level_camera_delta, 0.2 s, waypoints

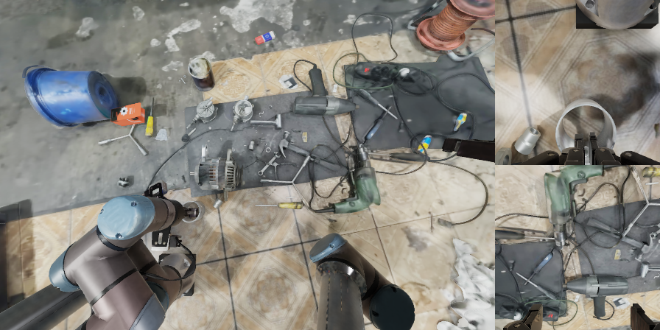R 414 312 112, -1 88 48, -100 -2 2, 88. L -224 621 -24, 0 100 -1, -100 0 1, 8. Camera 739, -1 97 23, 100 1 0

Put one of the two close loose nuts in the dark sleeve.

L500510498500500500493
